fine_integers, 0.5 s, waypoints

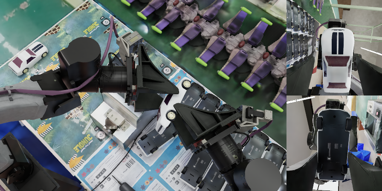R 337 68 243, 30 95 6, -5 8 -100, 52. L 351 108 241, 70 -70 -13, 11 -8 99, 73. Camera 150 -3 758, 29 27 -92, 68 -74 0
33712,6757,24341,-14825,2877,-1855,5245,35053,10816,24149,15973,6801,5619,7329

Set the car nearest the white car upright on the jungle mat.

33709,6756,24354,-14823,2876,-1856,3686,35913,10004,24398,15835,6949,5781,7388
